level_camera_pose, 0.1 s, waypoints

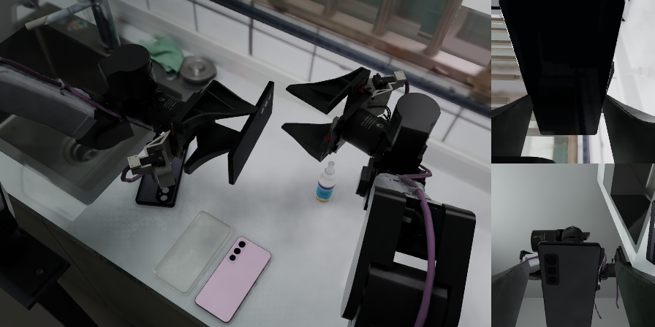R 78 553 496, -75 0 66, -1 100 0, 87. L 2 548 452, 88 -1 -48, 0 100 -2, 70. Camera 769, 0 82 57, 100 0 0
R520638374425500566499600500087 L501637363588499452500600498070

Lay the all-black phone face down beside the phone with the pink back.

R518639374424500565499600499087 L501637364589500454500600500030
